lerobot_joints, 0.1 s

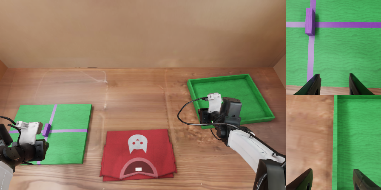R joints -7 95 49 3 -12 -10, 432 -276 93, 73 10 -68, 13 -99 0, 45. L joints 34 73 50 -42 14 30, 263 386 132, 49 2 -87, 4 -100 0, 33. Camera 62 5 783, 55 0 -83, -1 -100 0
{"right_j1.pos": -6.8, "right_j2.pos": 95.5, "right_j3.pos": 48.8, "right_j4.pos": 3.3, "right_j5.pos": -11.7, "right_j6.pos": -10.2, "right_grip.pos": 47, "left_j1.pos": 33.6, "left_j2.pos": 72.7, "left_j3.pos": 50.0, "left_j4.pos": -41.7, "left_j5.pos": 14.0, "left_j6.pos": 30.1, "left_grip.pos": 34}

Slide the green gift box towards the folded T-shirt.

{"right_j1.pos": -7.0, "right_j2.pos": 101.6, "right_j3.pos": 44.7, "right_j4.pos": 13.1, "right_j5.pos": -11.9, "right_j6.pos": -10.3, "right_grip.pos": 47, "left_j1.pos": 33.6, "left_j2.pos": 72.7, "left_j3.pos": 50.0, "left_j4.pos": -41.7, "left_j5.pos": 14.0, "left_j6.pos": 30.1, "left_grip.pos": 35}
